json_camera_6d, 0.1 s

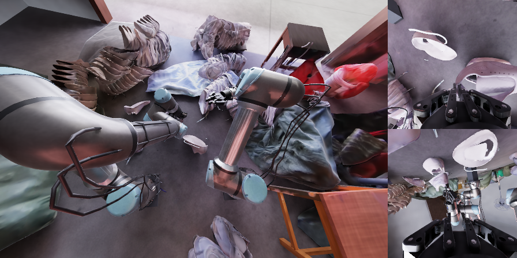R 103 -190 792, -88 38 -29, 48 72 -51, 29. L -91 -83 850, 21 26 94, -96 -15 25, 7. Camera 953, 3 -36 -93
{"right": {"position": [0.103, -0.190, 0.792], "rotation": [-0.010, 0.585, 0.811, 0.476, 0.716, -0.510], "gripper": 0.029}, "left": {"position": [-0.091, -0.083, 0.850], "rotation": [-0.204, 0.954, -0.221, -0.956, -0.146, 0.253], "gripper": 0.007}}

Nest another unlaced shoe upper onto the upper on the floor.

{"right": {"position": [0.103, -0.191, 0.792], "rotation": [-0.010, 0.585, 0.811, 0.476, 0.716, -0.510], "gripper": 0.030}, "left": {"position": [-0.100, -0.072, 0.853], "rotation": [-0.242, 0.937, -0.252, -0.954, -0.183, 0.236], "gripper": 0.000}}
